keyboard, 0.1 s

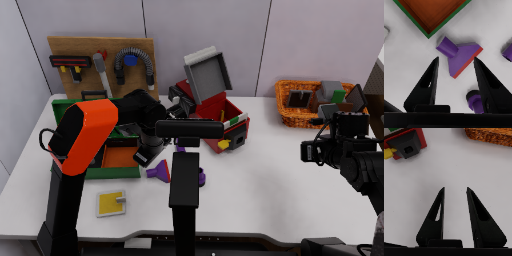R 306 647 579, -10 57 81, 99 -1 13, 27. L -117 777 640, -14 96 26, 60 -13 79, 43. Camera 859, 0 71 70, 100 0 0

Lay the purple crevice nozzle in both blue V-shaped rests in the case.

L> d13 f2 w15 i2 e7 j2 z3
